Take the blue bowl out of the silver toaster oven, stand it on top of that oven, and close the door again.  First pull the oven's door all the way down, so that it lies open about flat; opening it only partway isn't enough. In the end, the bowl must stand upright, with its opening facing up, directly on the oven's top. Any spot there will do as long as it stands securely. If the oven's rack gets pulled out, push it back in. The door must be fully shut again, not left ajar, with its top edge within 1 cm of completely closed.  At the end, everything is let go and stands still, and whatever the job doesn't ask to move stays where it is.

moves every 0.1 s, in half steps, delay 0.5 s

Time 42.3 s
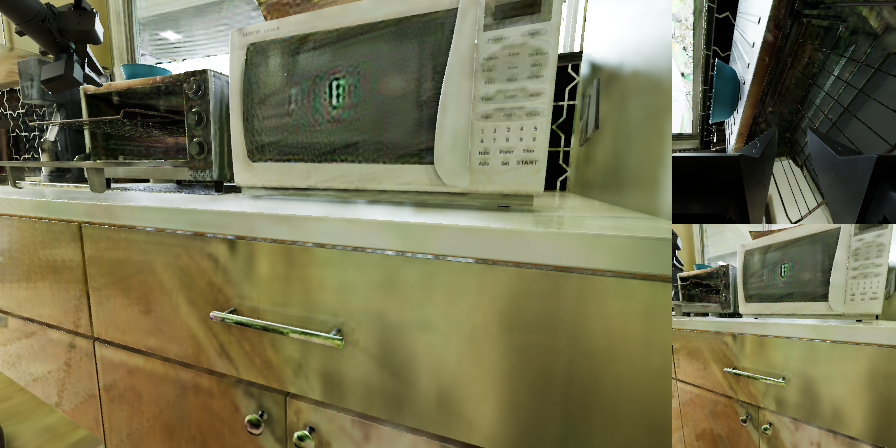C509 R379457434516547587518585451028

R496532472507504517500
R497524480504504514500
R498512488503502508500
R499504494
hold
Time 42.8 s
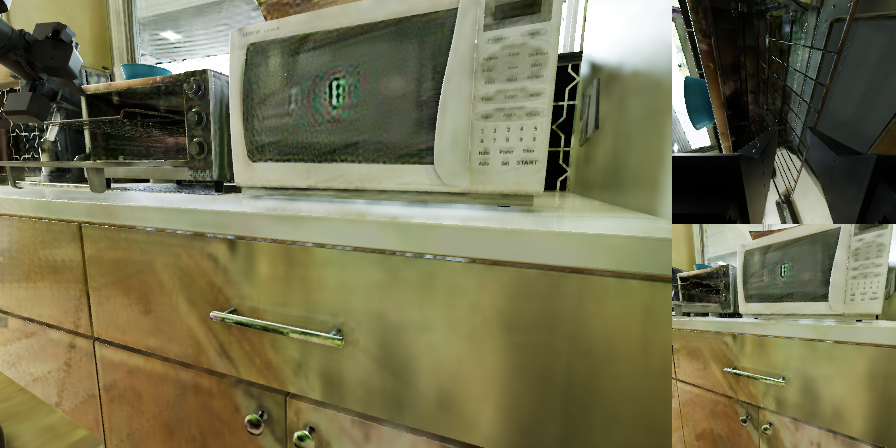C509 R377469422514543589493590458028

hold
hold
hold
hold
hold
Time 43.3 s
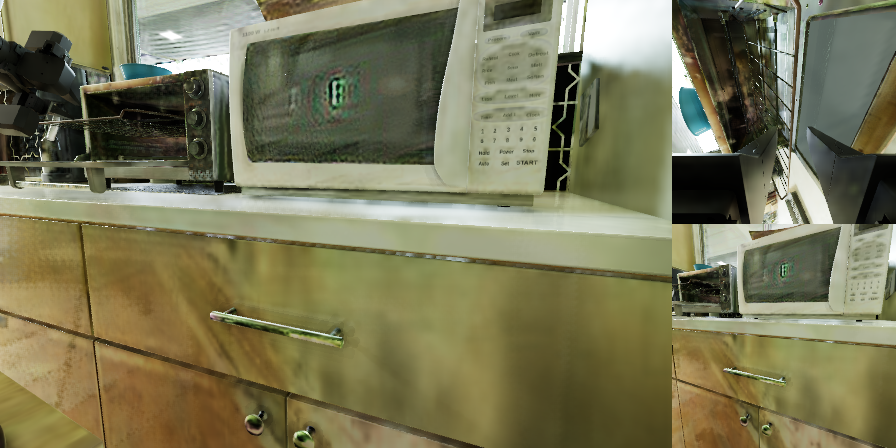C509 R377473419513542590485591460028

R501506510
R503512522
R506514527
R506512527
R506512527
R506512527
R503508520
R503504508500500500495
R500500502500500500495
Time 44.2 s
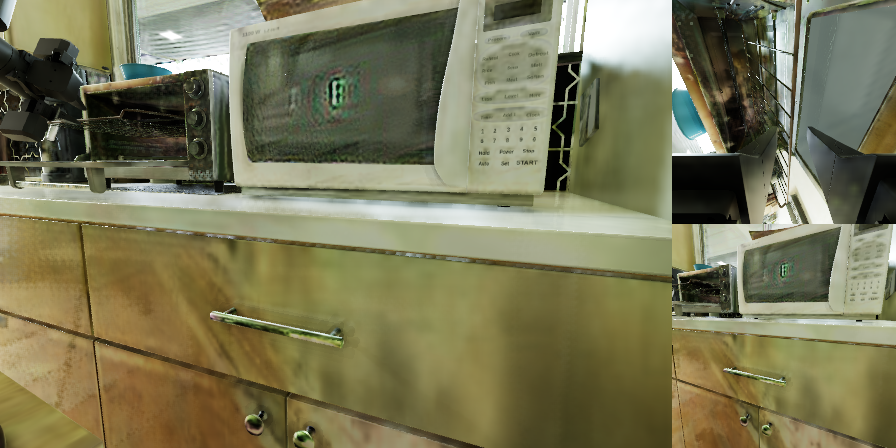C509 R378475422513541590485591460028

R500500500500500500492
R500500500500500500492
R500500500500500500495
R500502500500500500495
R500504498498500500495
